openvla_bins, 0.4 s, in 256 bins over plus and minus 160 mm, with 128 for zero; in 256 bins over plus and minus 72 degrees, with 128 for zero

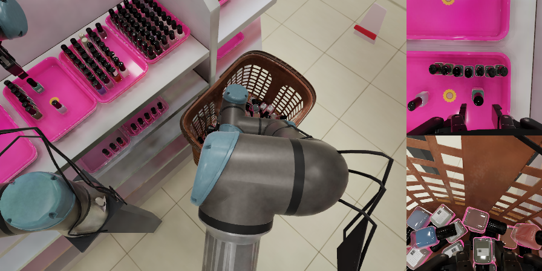R 68 44 1059, -11 56 82, -90 -41 15, 37. L -533 -188 752, 0 35 93, -71 -66 25, 38. Camera 750, -1 -35 -94

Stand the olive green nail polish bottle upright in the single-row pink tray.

128 127 124 128 128 128 0 128 128 128 128 128 128 111
